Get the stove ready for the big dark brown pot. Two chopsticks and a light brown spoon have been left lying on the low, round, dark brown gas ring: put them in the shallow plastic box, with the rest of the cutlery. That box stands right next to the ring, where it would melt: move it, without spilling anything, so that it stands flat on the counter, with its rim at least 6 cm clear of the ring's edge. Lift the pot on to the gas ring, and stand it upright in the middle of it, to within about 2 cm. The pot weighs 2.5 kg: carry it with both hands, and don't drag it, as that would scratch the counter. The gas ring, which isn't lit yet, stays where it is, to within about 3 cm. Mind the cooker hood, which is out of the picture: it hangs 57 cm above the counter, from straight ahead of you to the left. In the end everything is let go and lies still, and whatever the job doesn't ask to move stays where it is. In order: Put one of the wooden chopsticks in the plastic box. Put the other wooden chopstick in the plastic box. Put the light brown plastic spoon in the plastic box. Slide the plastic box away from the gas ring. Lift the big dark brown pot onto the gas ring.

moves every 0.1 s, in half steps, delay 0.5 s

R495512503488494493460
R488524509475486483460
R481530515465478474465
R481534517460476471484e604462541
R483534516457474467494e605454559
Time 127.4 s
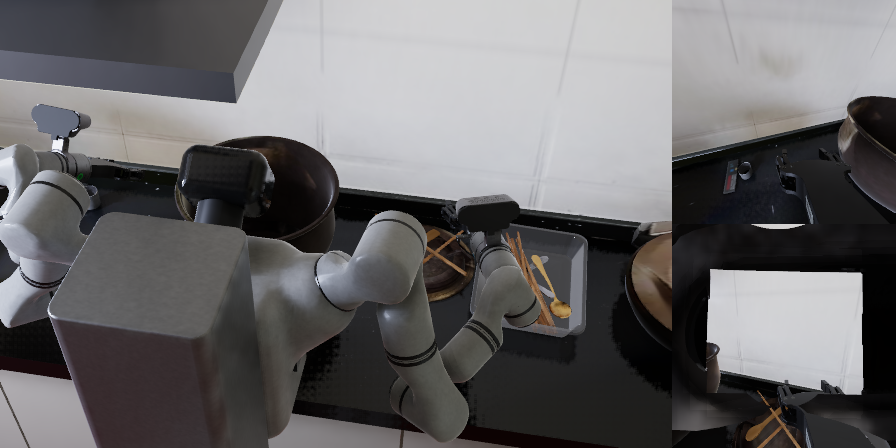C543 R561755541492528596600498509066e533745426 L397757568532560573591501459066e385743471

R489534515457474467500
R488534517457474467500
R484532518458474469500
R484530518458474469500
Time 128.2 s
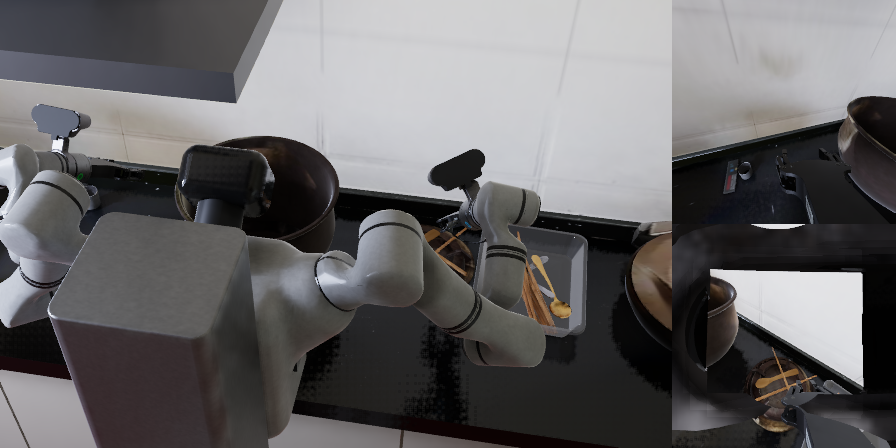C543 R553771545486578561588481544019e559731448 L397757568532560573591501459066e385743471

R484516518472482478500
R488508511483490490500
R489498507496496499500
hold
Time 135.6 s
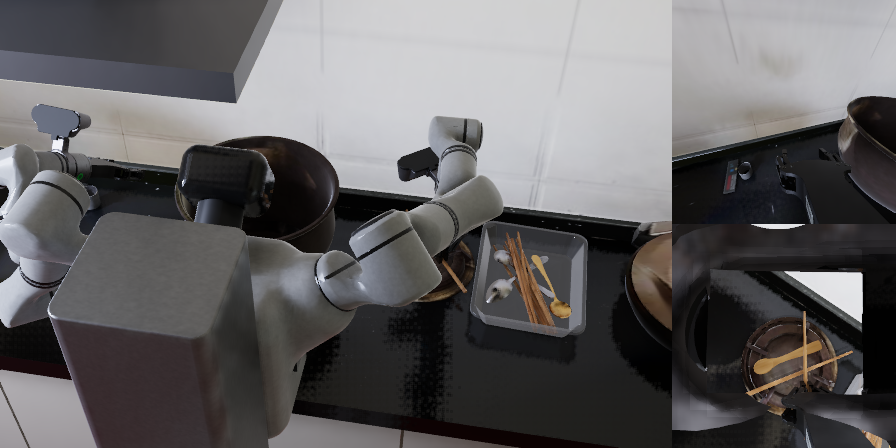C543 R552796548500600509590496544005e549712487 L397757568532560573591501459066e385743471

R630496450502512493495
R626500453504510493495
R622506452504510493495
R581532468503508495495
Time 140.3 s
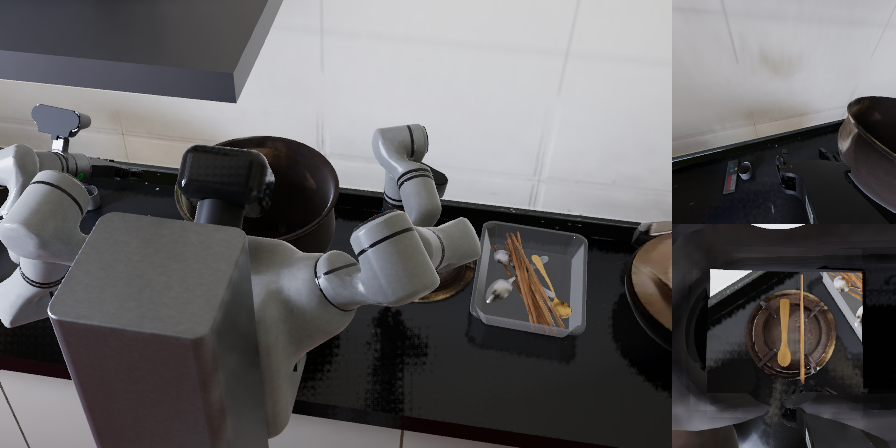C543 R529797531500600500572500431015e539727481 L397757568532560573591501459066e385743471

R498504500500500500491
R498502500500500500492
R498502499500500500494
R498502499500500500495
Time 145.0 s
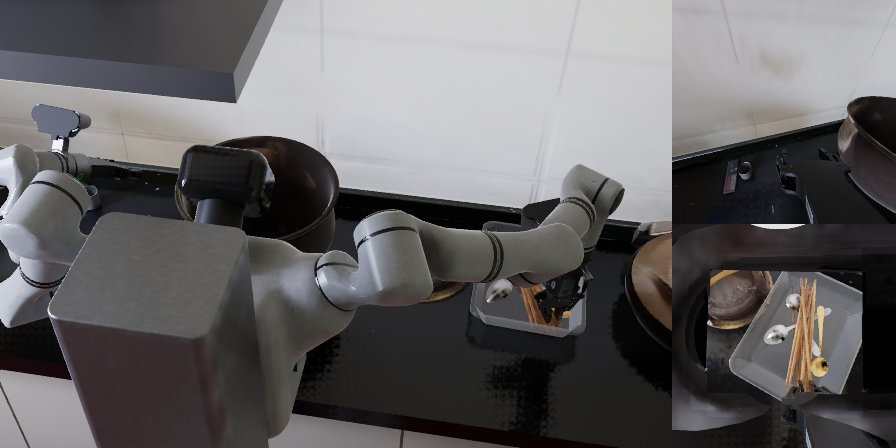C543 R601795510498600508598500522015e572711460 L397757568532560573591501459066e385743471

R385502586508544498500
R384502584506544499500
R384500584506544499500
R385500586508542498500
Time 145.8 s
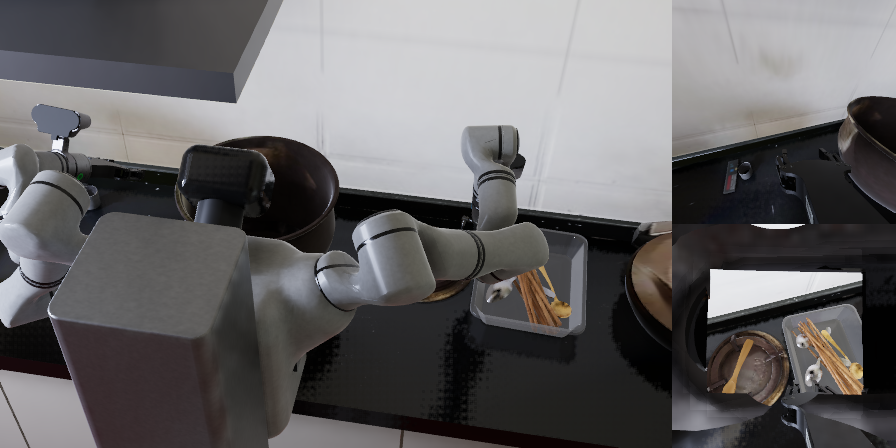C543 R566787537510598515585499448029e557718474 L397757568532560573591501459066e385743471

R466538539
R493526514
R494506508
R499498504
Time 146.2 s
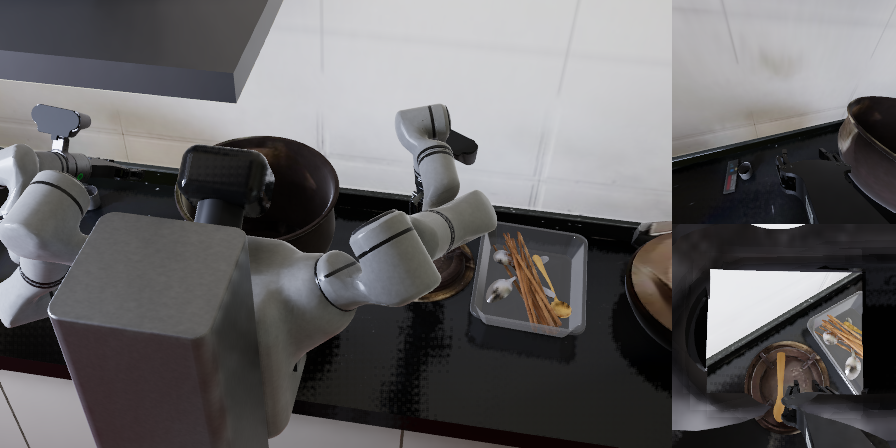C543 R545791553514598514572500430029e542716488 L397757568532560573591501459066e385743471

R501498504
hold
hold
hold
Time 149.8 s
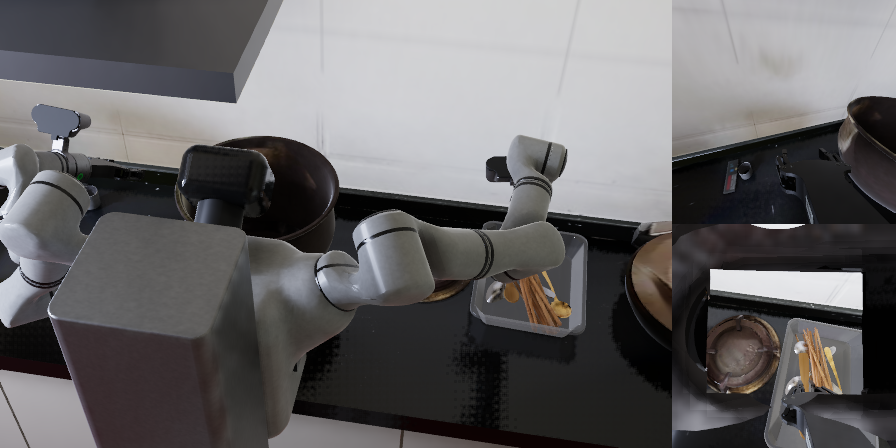C543 R584794534500598521600500499014e566715467 L397757568532560573591501459066e385743471

R498504499
R498504499
R498504499
R498504499
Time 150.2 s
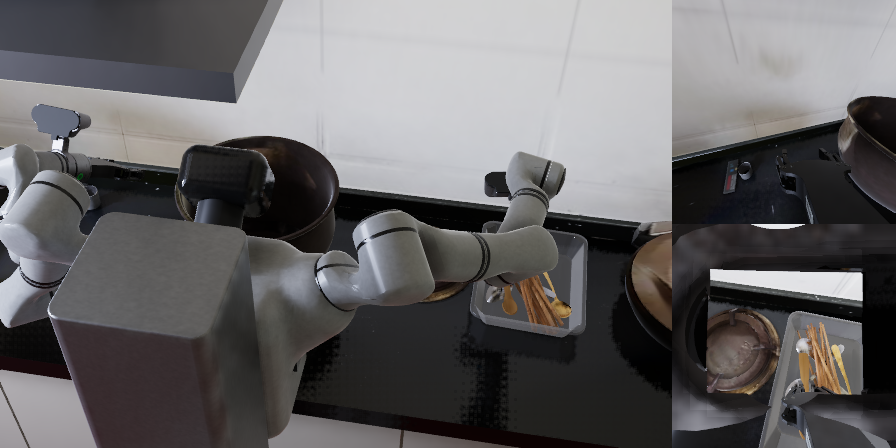C543 R583800534500598521600500499014e564717467 L397757568532560573591501459066e385743471

R498502499
R498502499
R498502499
R498502499
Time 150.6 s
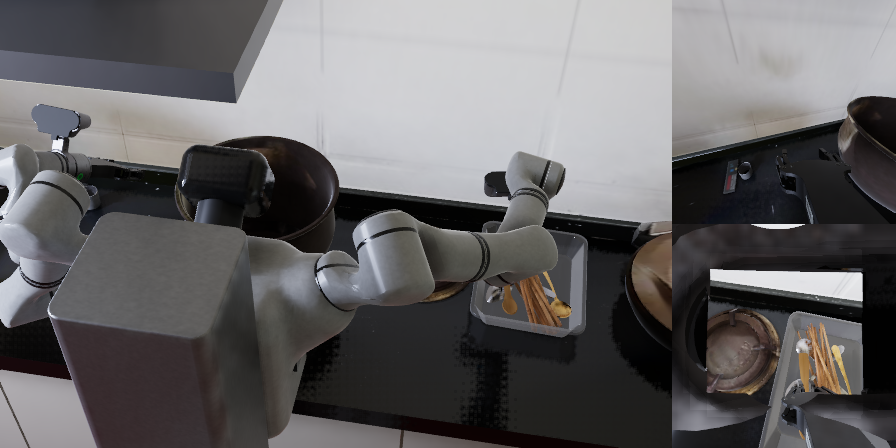C543 R583800534500598521600500500014e564717467 L397757568532560573591501459066e385743471

R498502499
R498502499
R498498499500500500514
R498494499500500500510
R499496496500500500507
R502496500
R504472499497508495500
R502446501491514490500
R470438522487520479509
R437446538483526471509
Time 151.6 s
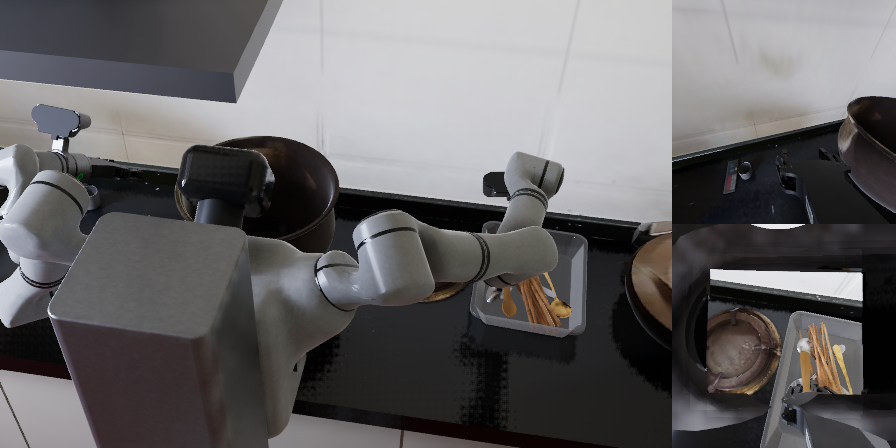C543 R583800534500598521600500500023e564717467 L397757568532560573591501459066e385743471

R422470544487516479506
R435486536490510486500
R469496516494506491500
R486496510
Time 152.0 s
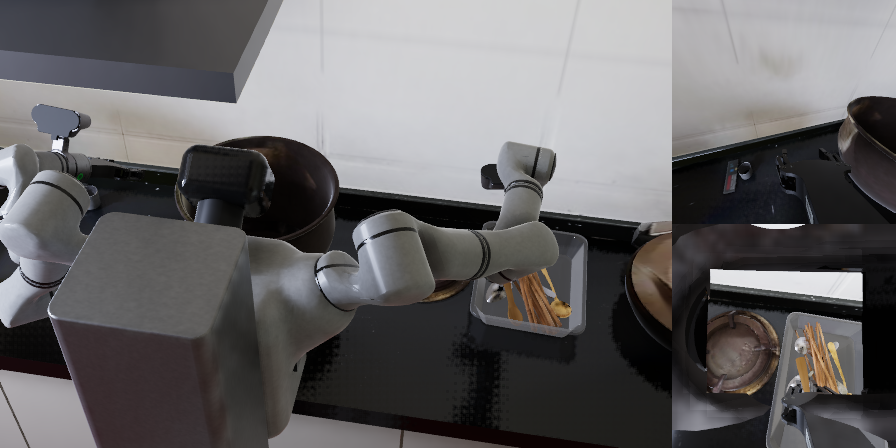C543 R582793533510599513599492487025e562715472 L397757568532560573591501459066e385743471

hold
hold
hold
hold
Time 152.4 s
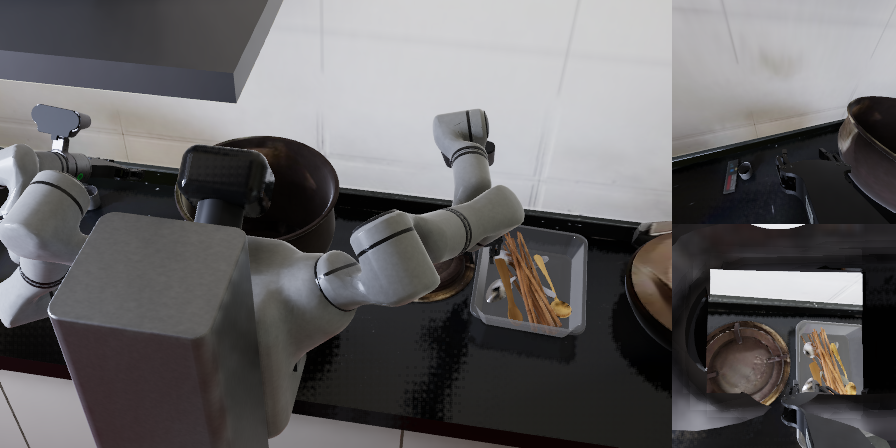C543 R569789540521598504596480480031e554713483 L397757568532560573591501459066e385743471

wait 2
R504520501
R507544502
R506554501
R505548503
R502528501500498502475
R499508502500498502475
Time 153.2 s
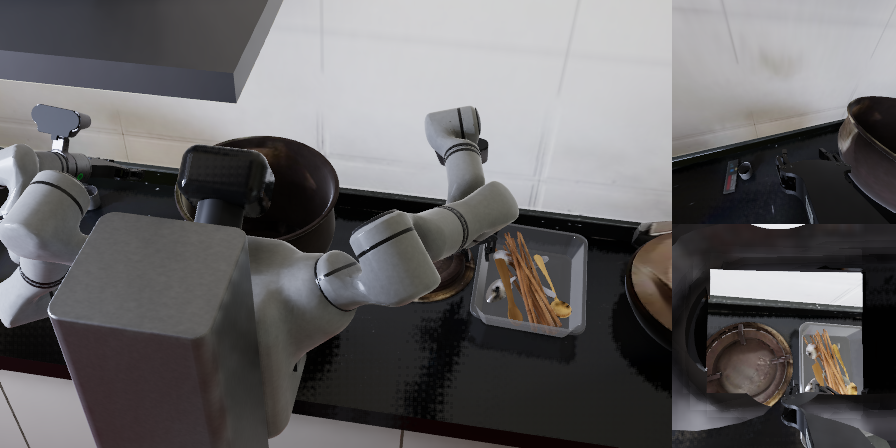C543 R570790540522597504595479479031e552713484 L397757568532560573591501459066e385743471

R499500504502498500484
hold
hold
hold
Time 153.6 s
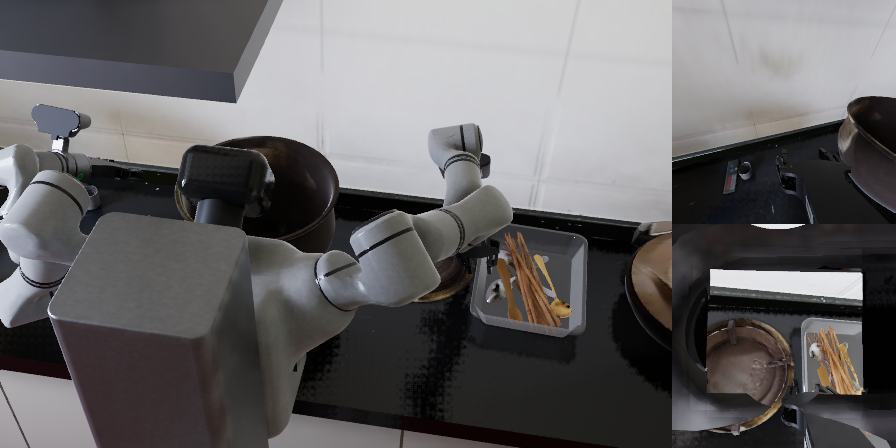C543 R571799540522597504596479479022e550715484 L397757568532560573591501459066e385743471

hold
hold
hold
hold
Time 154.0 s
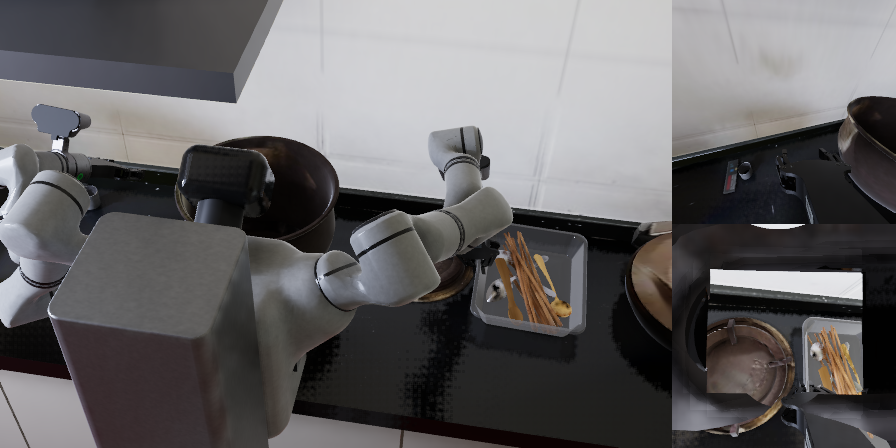C543 R571799540522597504596479480009e551716483 L397757568532560573591501459066e385743471

R499500488
R502500473
R507502445
R513502427
R517504409
R518502403
R518504397
R516502397
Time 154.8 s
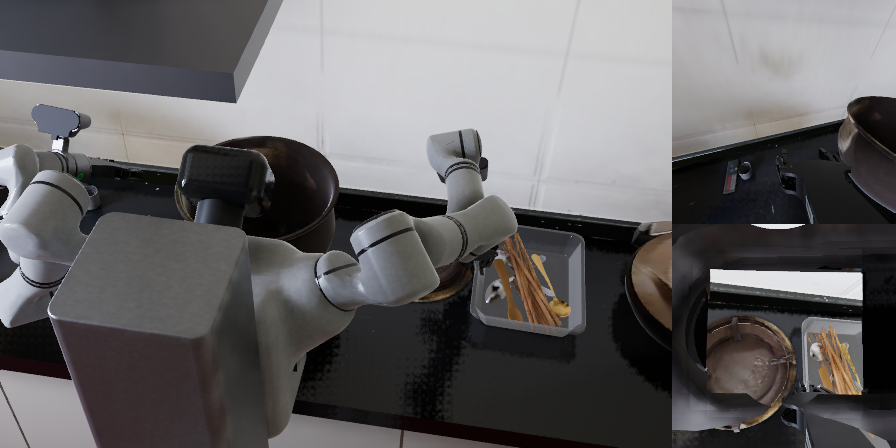C543 R570799537522597507596480481009e554719478 L397757568532560573591501459066e385743471

R514502398
R515502400
R517502407
R515500416
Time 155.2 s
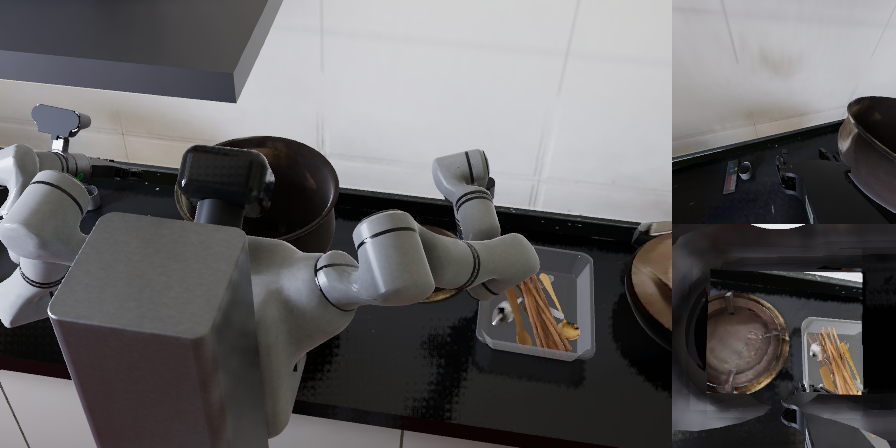C543 R572799520522597506596479481009e560724463 L397757568532560573591501459066e385743471

R511500436
R509500451
R507500471
R504500485
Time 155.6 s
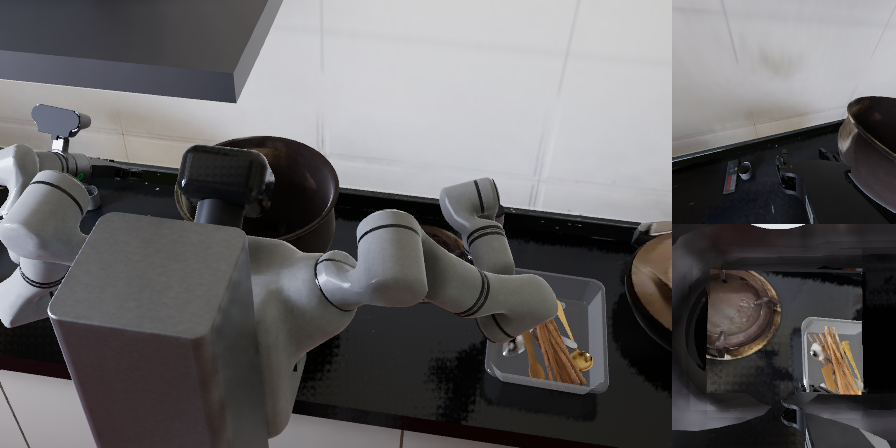C543 R574799502522597506596479481009e563728448 L397757568532560573591501459066e385743471

R504500493
R502500493
R502500493
R502500493
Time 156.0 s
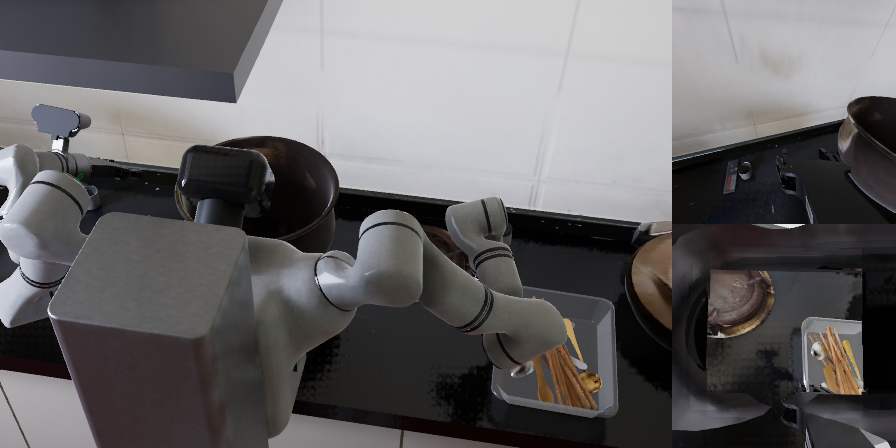C543 R575799494522597505596479480009e564728439 L397757568532560573591501459066e385743471

R502500493
R503500495
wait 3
R500500500498500500521
R500500500498500500521
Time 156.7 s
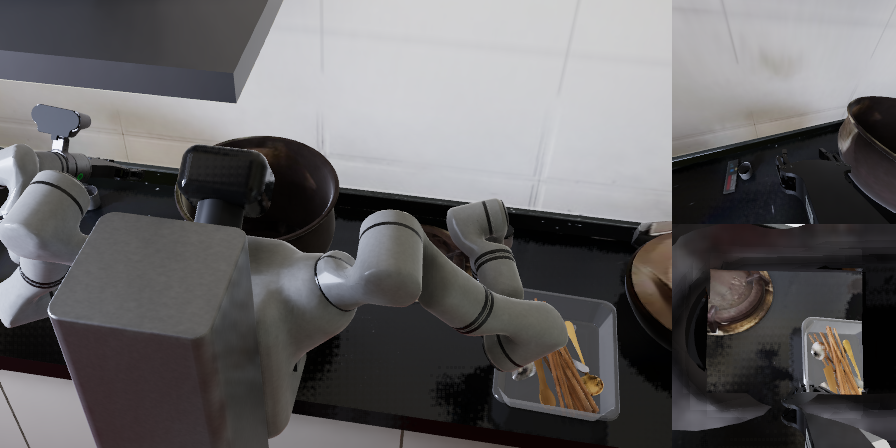C543 R576799493522597505596479480009e564728438 L397757568532560573591501459066e385743471

R501498504500498500516
R499498504
R499500504
hold
hold
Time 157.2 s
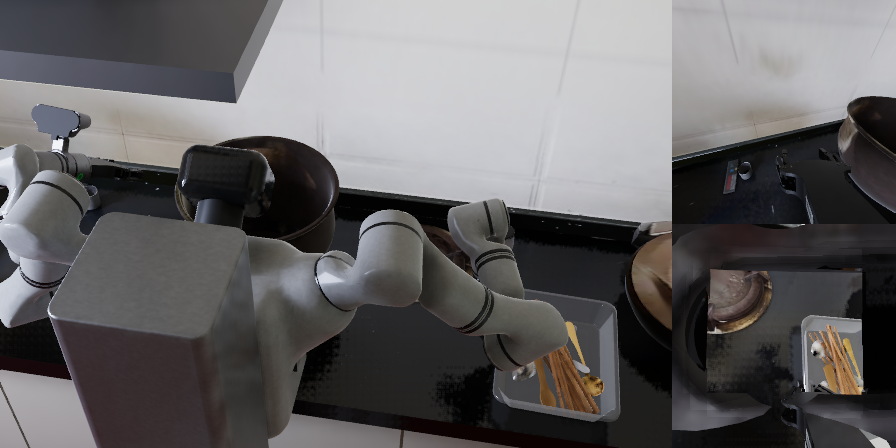C543 R576799492522597503596479480026e565728438 L397757568532560573591501459066e385743471

R500476500502500501500
R500454500505502503500
R486424510510504506526
R465408519513504509526
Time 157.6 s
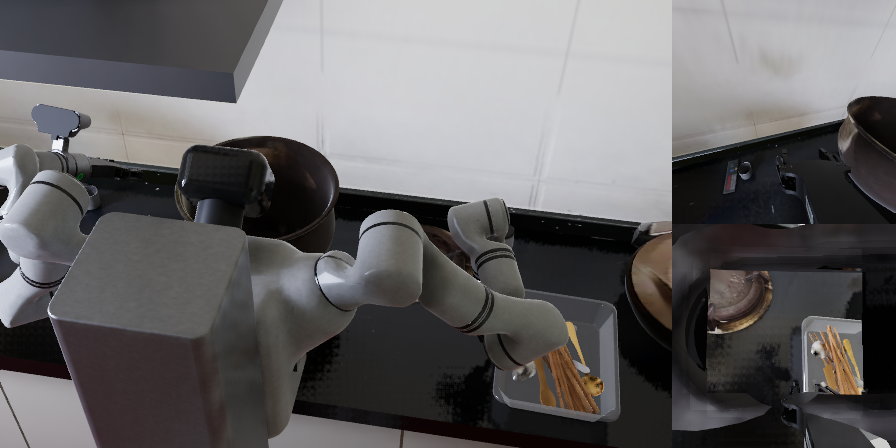C543 R576799492522597504596479480029e565727438 L397757568532560573591501459066e385743471

R438410542517502512517 Le485496489
R420424550520502516500 Le483496488
R409428557523500517500e513476546 L496500499
R406430556520502516500e514468550
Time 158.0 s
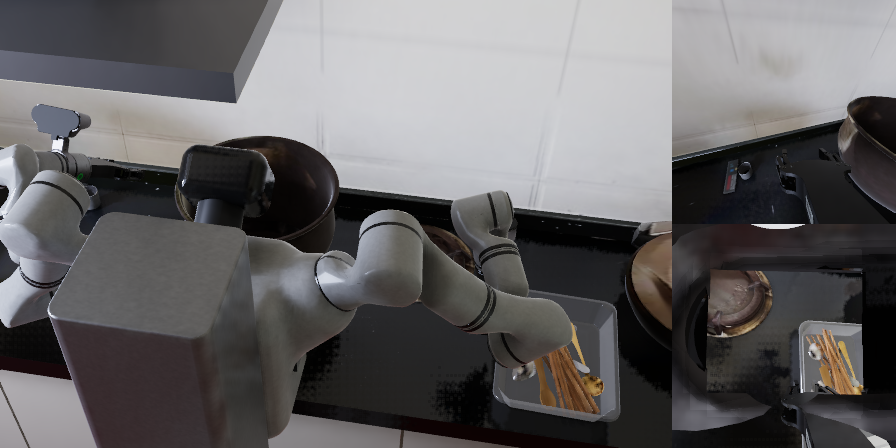C543 R574790493519598507596483478038e566726440 L397757568532560573591501459066e384743471

R413426558522500513500
R411426559522500515500
R409428557522502515500e497468564
R405428556522502515500e500456566 Le483496490
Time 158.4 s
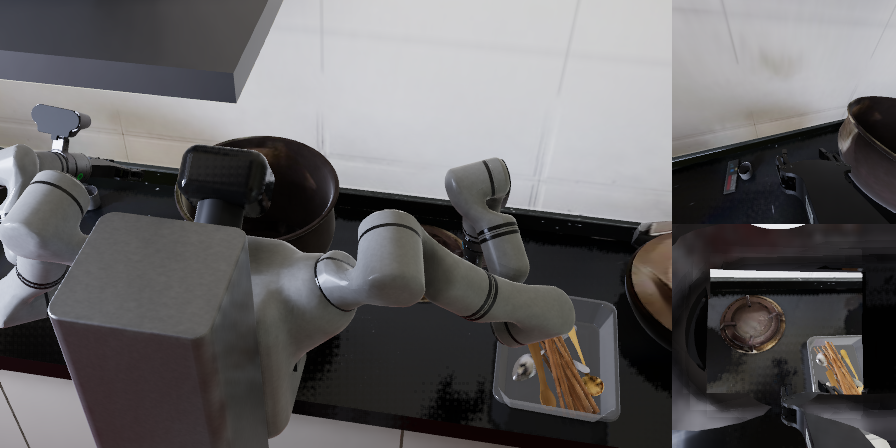C543 R559774503509597521596497473055e568723447 L397757568532560573591501459066e383742470

R405432558522500513500 L517484496495498495500e479490505
R401440557520500514500 L533466490491496490500
R390454555517500512500 L569442485486496483500
R386464554517500510500e461462575 L589430478480496478500
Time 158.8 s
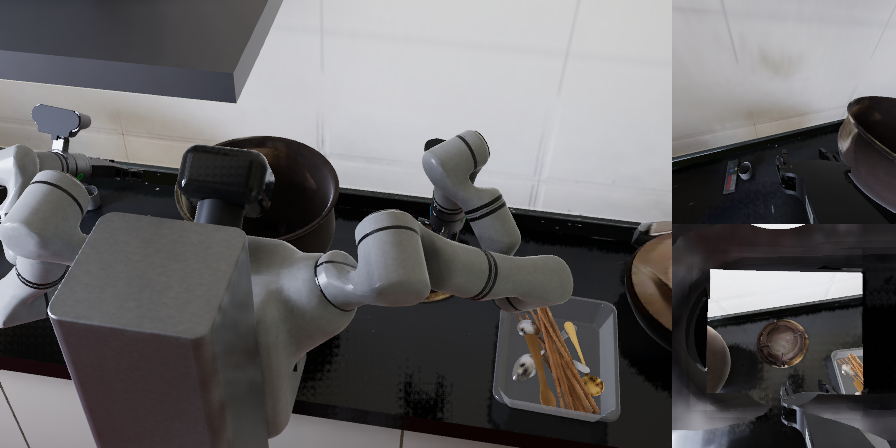C543 R541759515499593536594512470055e567718460 L398757568532560573591501459066e382742470

R384476549514498509500e459460568 L605446475480496478490
R392482547514498507500 L612472469478496477490
R414490535510500506500 L594492473483498481493
R433496522505498505500 L568496482491498488500
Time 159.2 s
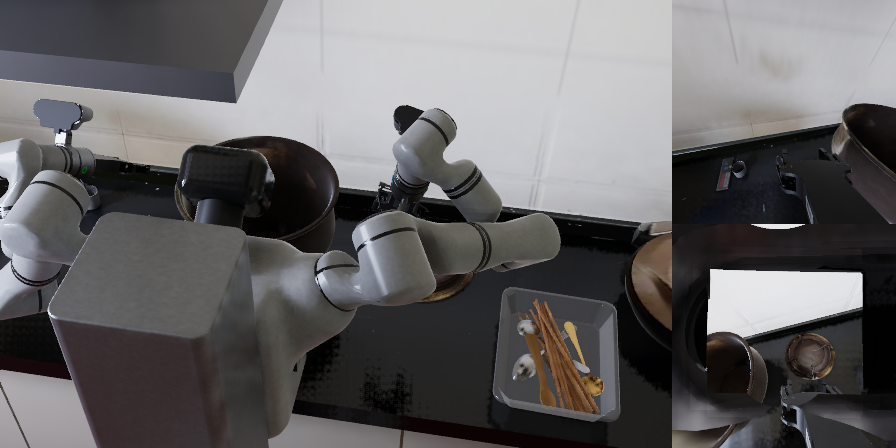C543 R521747526492587548592526469055e563711474 L405751565535563569592488464066e381740475

R466498512e488482517 L535500490494498493500e501498506
R486500503e503482505 L516500496e488496501
hold
hold
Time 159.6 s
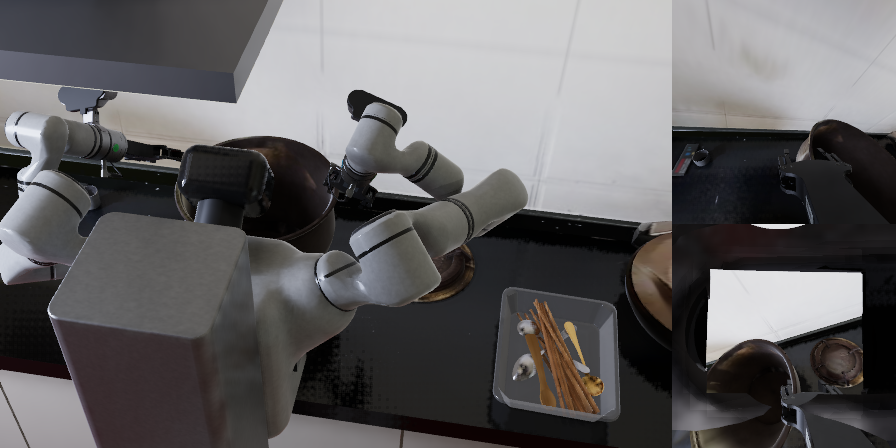C543 R500744535487582556590534472055e554706486 L425743560543566562590469470057e384737486

hold
hold
hold
hold
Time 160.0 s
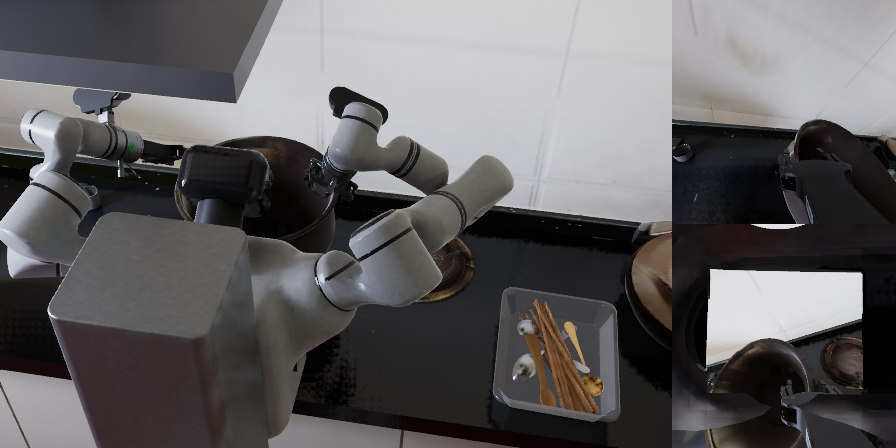C543 R496743537486581557590535473055e551705489 L429743559545566560590466472056e386736488

R500516500500502498495 L503514497500500500494
R500532500500502498495 L507530496500500500494
R494542501498500500490 L509540496498500500490
R492544502499500502493 L509542496500500500492e502520458
R490538502500500500495 L509538496500498498495e496516460
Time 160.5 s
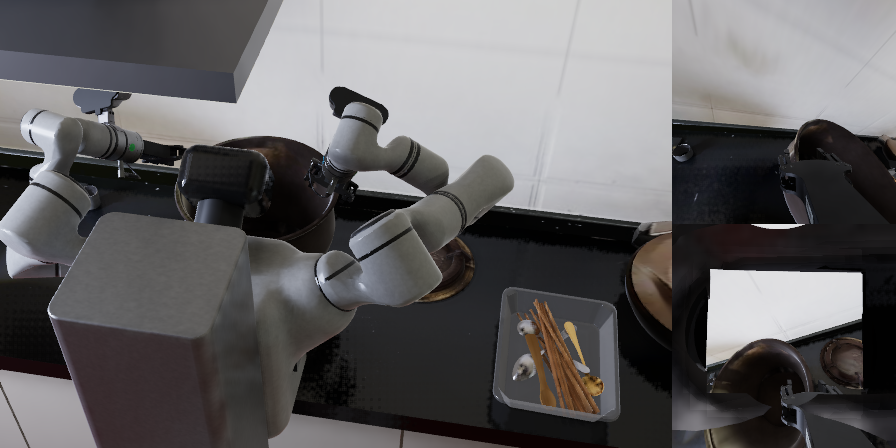C543 R496743537486581557590535473055e551706489 L429743559544566560590466472056e386737486

R490532500 L503534497
R492518502500500502460 L502518500500498500460
R498506500500500502460 L500506500500500500460
R500500500500500500469 L500498500500500500468
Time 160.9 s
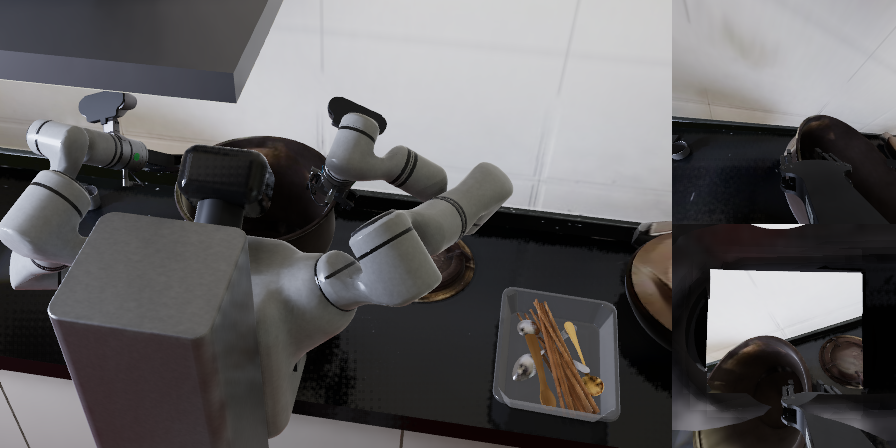C543 R496751537487582556590534471045e551709487 L431750558545566560589466471046e387740482

R498500500500500500482 L502498500500500500481
R498500500500500500482 L502498500500500500481
R498500499500500500482 L502498501500500500481
hold
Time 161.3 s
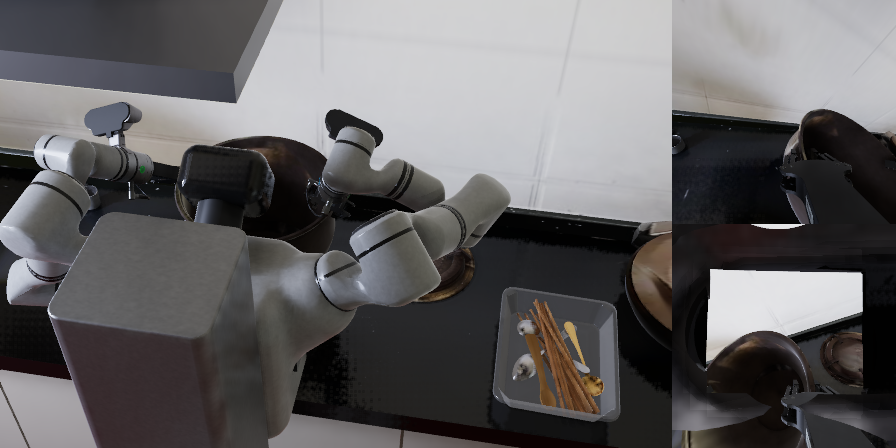C543 R495755537487582556589534471018e551712485 L432755557544567560590466472020e387742477

hold
hold
hold
R498486500 L500484500
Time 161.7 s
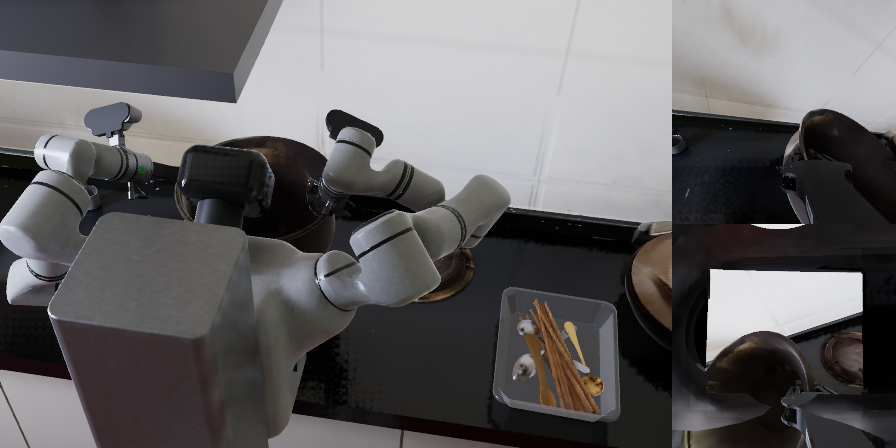C543 R495755537487582557589534471018e551712485 L431755557544567560590466472020e387742477

R498472500 L500470500
R497454505 L501452504
R499438513 L502438510506500499483
R499436515506500501490 L503436512508500500483e473468542
R499444513 L502442510508502500483e474468537
R497462513e508464508 L500462510508502500490
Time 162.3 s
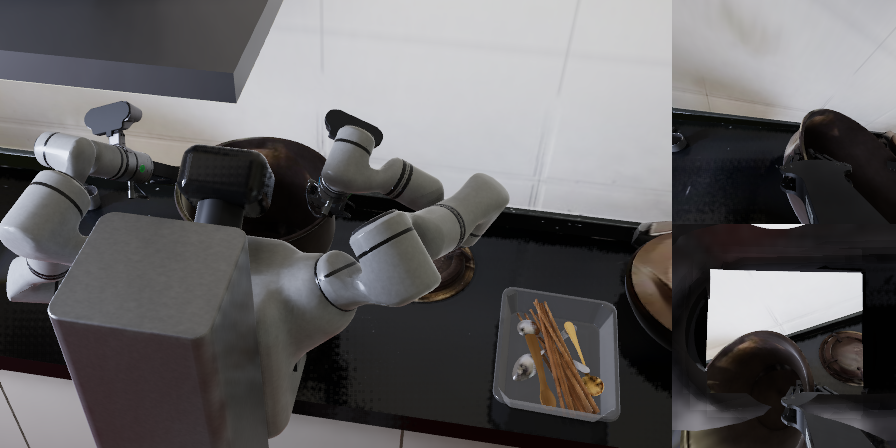C543 R495754535488583554590533470018e550711487 L431754556544569558590465473017e386740480

R497478513505500503490e511476502 L500476510506500499490
R497486513505500503490 L500486510
R497486513507500502490 L500486510
R497486511507500502490 L500486510506498499490
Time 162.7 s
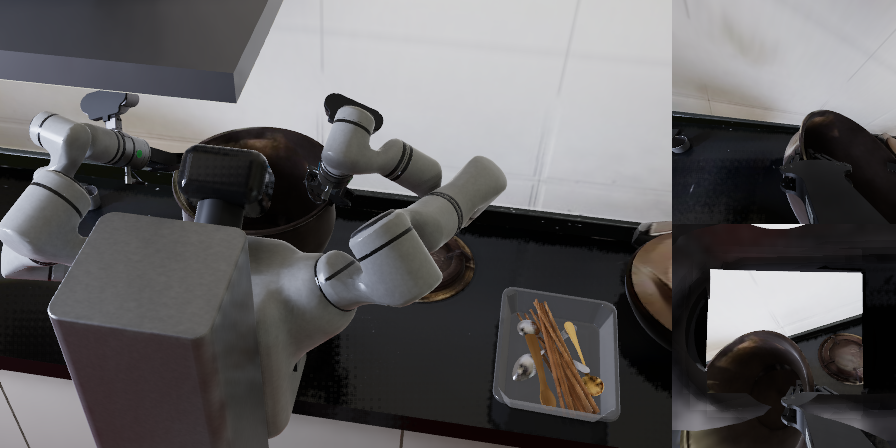C543 R495745535488583554590532471018e549705490 L432745556544569558590465473017e383736487

R497486511507500502490 L500486510506498499490
R496488509 L500488508
R496492507 L499492506
R497494505 L501494504
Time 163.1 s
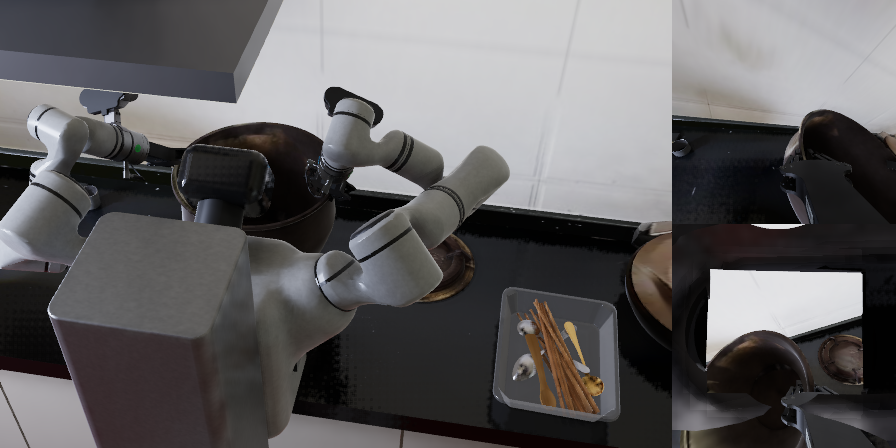C543 R495744536488583554590532471018e549702491 L432744556544569558590466472016e382734489

R496496501 L500496502
hold
hold
hold
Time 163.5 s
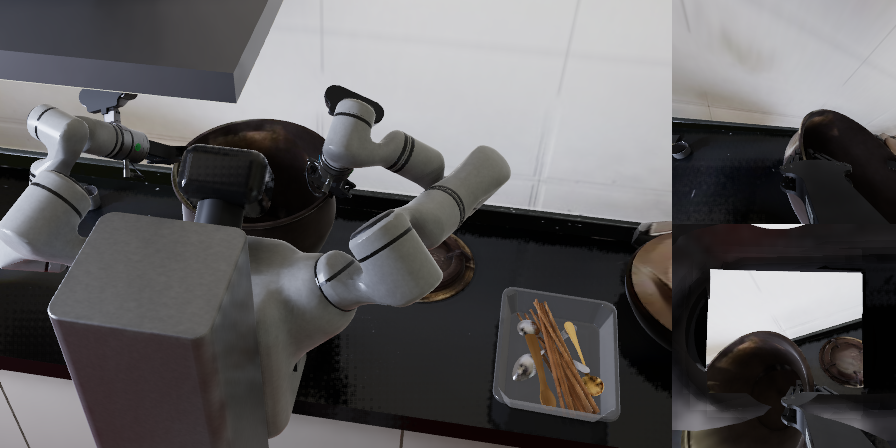C543 R495743537488582556590533471018e550702491 L432743557544567559590466472016e382734489

R511500502 L515500501
R525500502 L528500504
R546502503 L548500503
R556502503 L559500504
R573502505e563498446 L575500504
R585502504e566500435 L588500505
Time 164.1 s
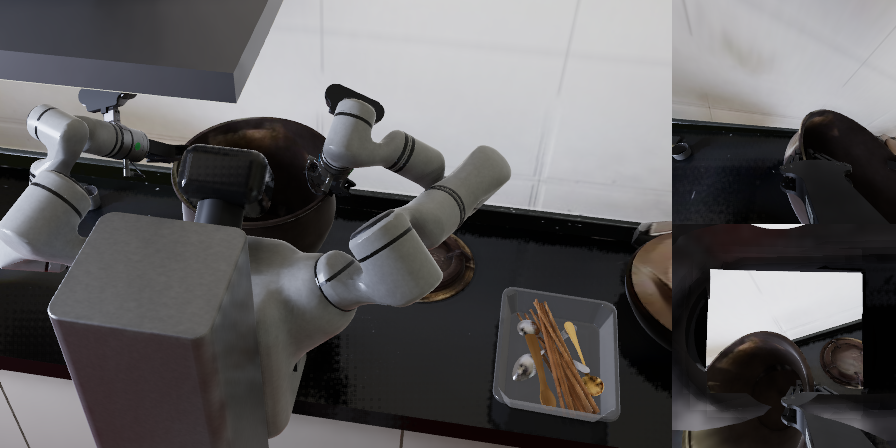C543 R496743537487582556590534472018e552702489 L432742557543567560590466473016e383734489

R594502504 L596500506e547488532
R596504506 L598500507e544484530
R596504506 L598496507
R596504504 L599494509
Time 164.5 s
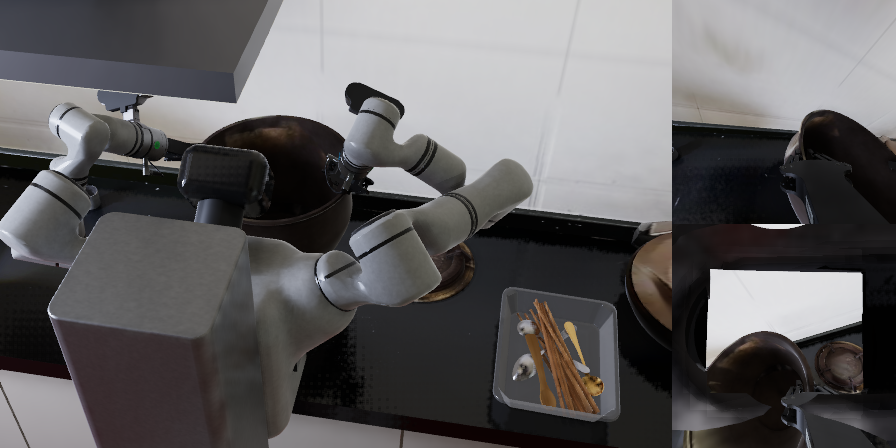C543 R507742538487581557590534472019e560703482 L443742559543567561590466473016e390734493

R596504504 L599496509
R594506504 L598498507e544470528
R593504502 L596496507e539464532
R591504501 L595492512
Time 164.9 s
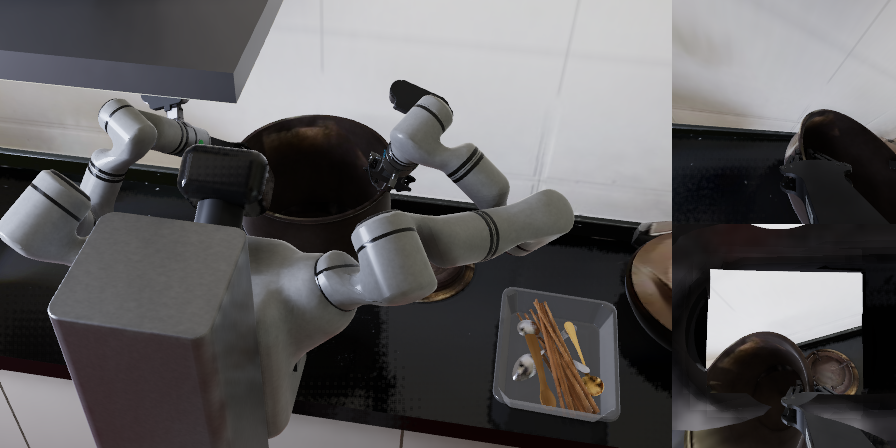C543 R526742540487581557590533473019e571704468 L462743560544567560590466473016e400731499

R589502503 L594490514
R589504503 L594492512
R581504501 L587494510e546454520
R574502501 L579492510e536450522
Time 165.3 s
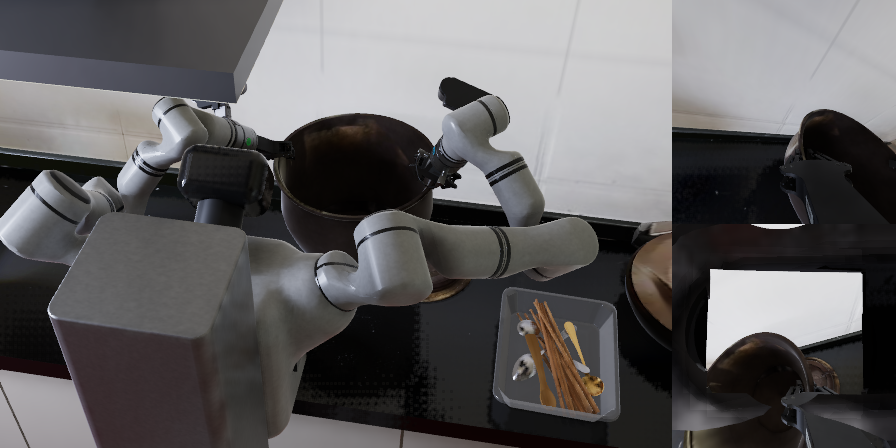C543 R546742542488581557590533472018e576704457 L482744561544568559590465473016e412727504

R553506499 L559492513
R539510501 L545498514
R518520498 L523510511
R501524496 L506514507e489486513
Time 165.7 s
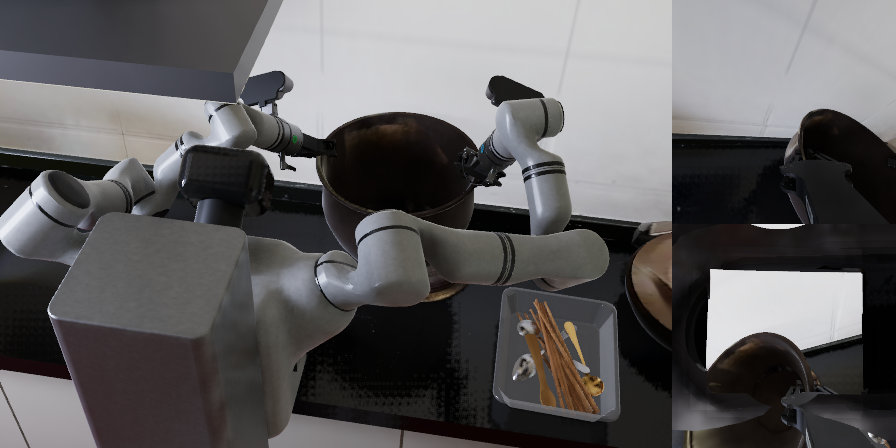C543 R565742544489581557590532472018e578702452 L501744563544568559590465473016e422720507

R491524496 L496514509e478482520
R486524495 L492512510
R487514497 L493502512
R486508495 L493498512
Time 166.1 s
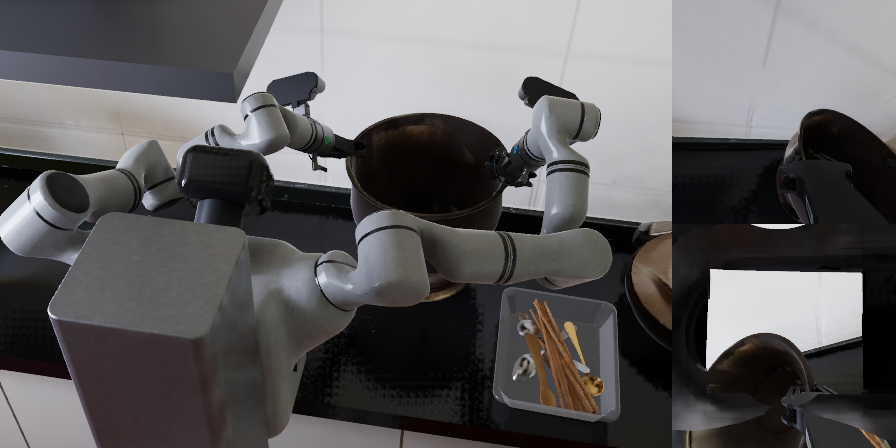C543 R576744544489581557590532471018e578702451 L512745563545568559589465472016e427715509

R488504495 L494496510
R488504495 L492496510
R486504495 L492496510
R486504495 L492496510
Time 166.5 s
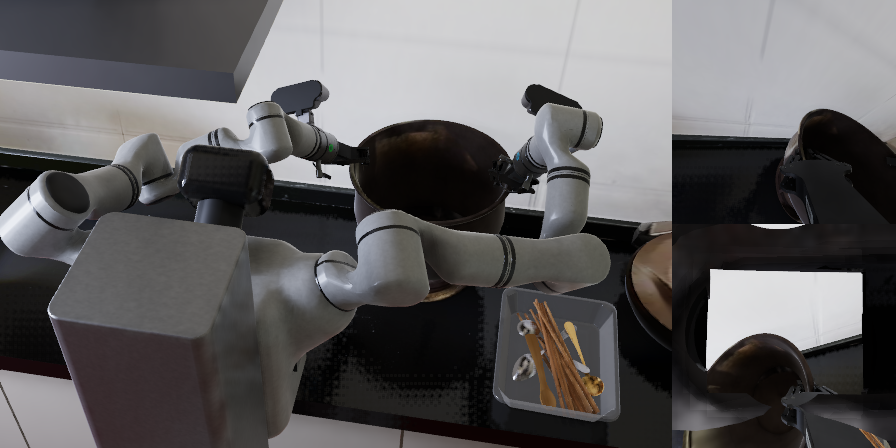C543 R576747544489581557590533471017e578703450 L512748563545568559590465472015e426713510

R489504497 L494496510
R489504497 L494496508
R491502496 L496496507
R493502498 L497498505
R496502499 L499498502
R498502499
hold
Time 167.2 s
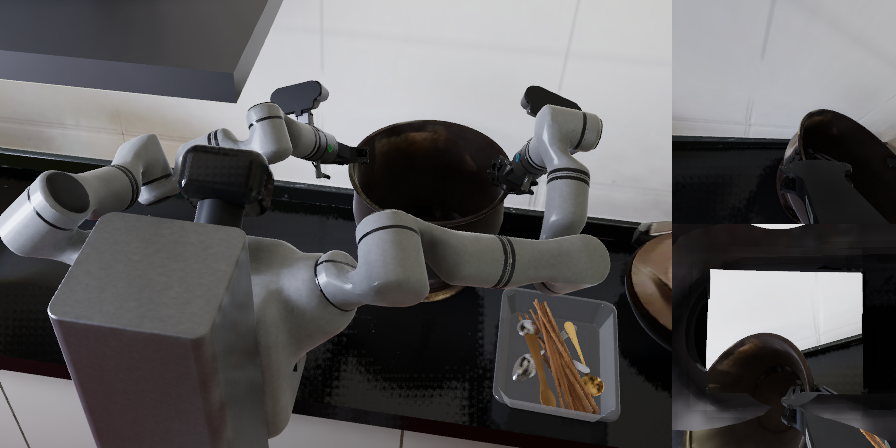C543 R575748544488581557590533471018e578703450 L512748564544567560590466472016e426713510

hold
R498500499498500500538 L499498502500500500540
R498500499498500500538 L500498502500500500540
R504502499500502500532 L496514493497502503534
R516508496497504497512 L492526485493502506514
R515510494 L494518491
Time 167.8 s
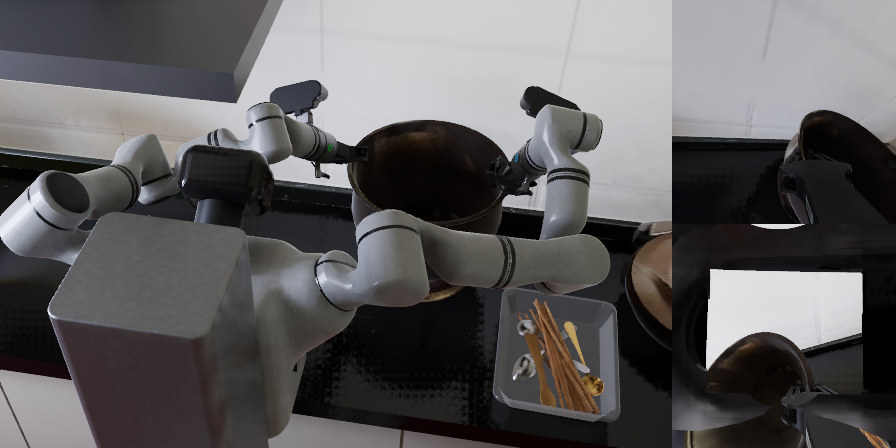C543 R575748544487582557590534471018e578703450 L511748564544567560590466472016e426713510

R507506494 L497510495
R503502497 L499506496
R503502497 L499504496
R506484492 L493484496
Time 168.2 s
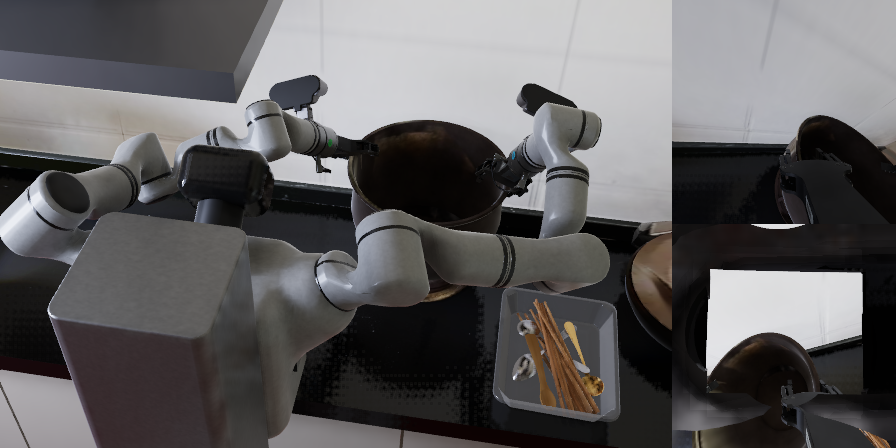C543 R574747545486581557590535473055e578703451 L512746565545565561589465471055e426713510

R507466486 L486466493
R525454467504502499500 L460452489504498499500
R541454447 L438454480e450484522
R557476429504502499500 L413476482504496499500e430500517
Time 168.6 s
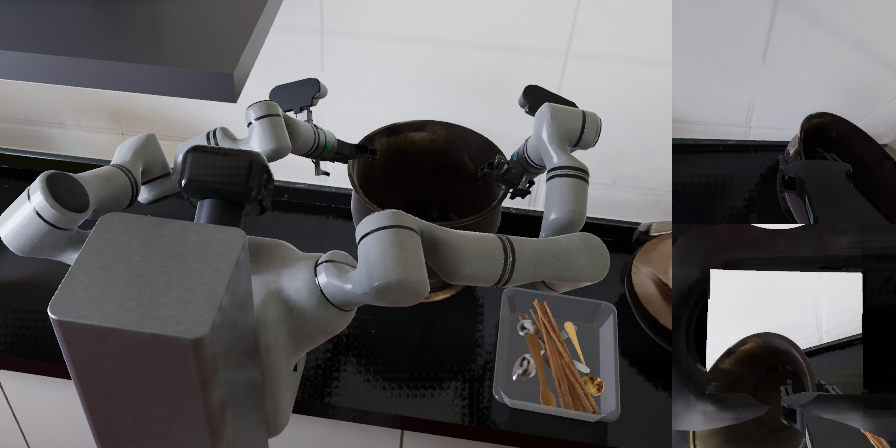C543 R574747544487582556590534472055e578702450 L511747565545566560590466472055e425713511

R560490426506502499500 L402490487508496498500
R548504435 L419502489506496499500
R534502455502504500500 L441500494
R516500480 L471498499
